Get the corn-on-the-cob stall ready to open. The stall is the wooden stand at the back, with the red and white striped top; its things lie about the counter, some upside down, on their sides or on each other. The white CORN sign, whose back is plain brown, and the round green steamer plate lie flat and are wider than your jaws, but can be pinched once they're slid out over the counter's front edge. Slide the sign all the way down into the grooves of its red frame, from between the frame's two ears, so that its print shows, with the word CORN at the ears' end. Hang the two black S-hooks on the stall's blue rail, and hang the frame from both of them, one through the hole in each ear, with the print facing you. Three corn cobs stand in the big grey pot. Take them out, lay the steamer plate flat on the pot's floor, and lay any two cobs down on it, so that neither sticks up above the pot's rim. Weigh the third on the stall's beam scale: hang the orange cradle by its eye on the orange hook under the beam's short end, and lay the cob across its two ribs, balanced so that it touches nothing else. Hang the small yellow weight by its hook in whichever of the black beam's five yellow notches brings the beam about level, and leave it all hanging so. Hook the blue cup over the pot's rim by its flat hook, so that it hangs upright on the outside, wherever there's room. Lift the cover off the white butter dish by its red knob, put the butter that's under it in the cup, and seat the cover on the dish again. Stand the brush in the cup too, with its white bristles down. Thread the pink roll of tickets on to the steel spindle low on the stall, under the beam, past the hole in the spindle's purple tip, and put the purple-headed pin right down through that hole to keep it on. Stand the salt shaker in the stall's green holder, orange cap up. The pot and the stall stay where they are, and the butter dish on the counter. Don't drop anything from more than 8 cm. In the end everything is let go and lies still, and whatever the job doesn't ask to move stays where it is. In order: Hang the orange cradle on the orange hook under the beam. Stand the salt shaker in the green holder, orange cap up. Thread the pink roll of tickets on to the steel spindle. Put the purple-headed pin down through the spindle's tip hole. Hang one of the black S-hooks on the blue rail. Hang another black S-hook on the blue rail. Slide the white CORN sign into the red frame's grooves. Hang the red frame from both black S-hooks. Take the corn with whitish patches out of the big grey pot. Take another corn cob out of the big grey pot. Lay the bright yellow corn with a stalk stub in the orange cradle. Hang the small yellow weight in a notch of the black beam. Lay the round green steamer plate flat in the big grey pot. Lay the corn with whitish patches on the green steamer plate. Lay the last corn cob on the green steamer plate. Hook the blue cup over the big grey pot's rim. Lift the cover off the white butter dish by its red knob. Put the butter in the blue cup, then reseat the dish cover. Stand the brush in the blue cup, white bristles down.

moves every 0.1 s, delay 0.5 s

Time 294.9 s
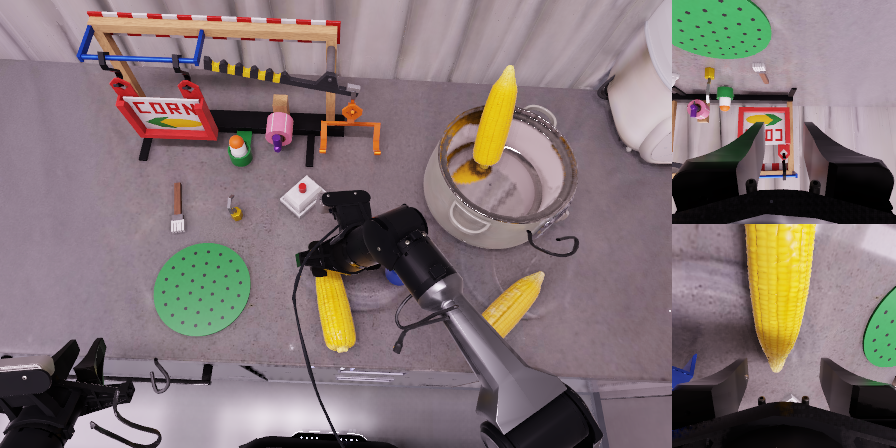C565 R505673313463591519409469474066 L421651275494555583400498494028

R556459526530504505500
R560461524529507502500
R564462523529509500500
R564469532525512499500
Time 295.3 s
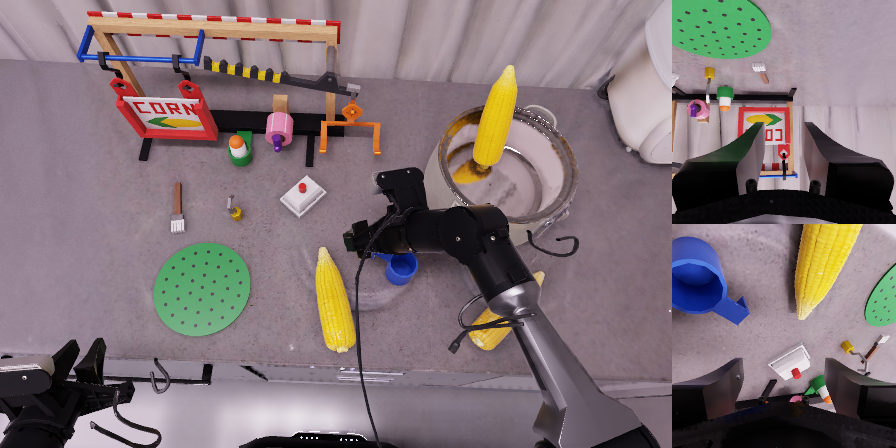C565 R520661321451578538415466460074 L421651275494555583400498494028

R563475541522515499500
R555487555515516501500
R549499565509516503500
R543510569505515505500
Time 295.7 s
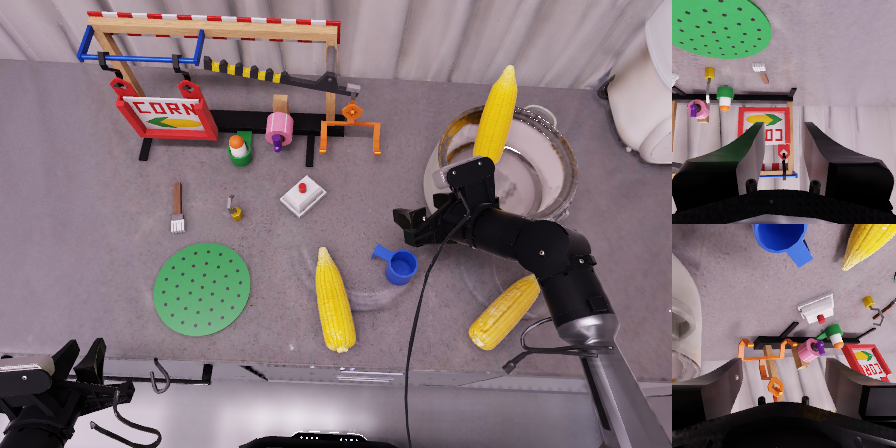C565 R537650327451564559415478453074 L421651275494555583400498494028

R541515567504515505500
R537514558504513505500
R534512550504512505500
R528507537503511506500
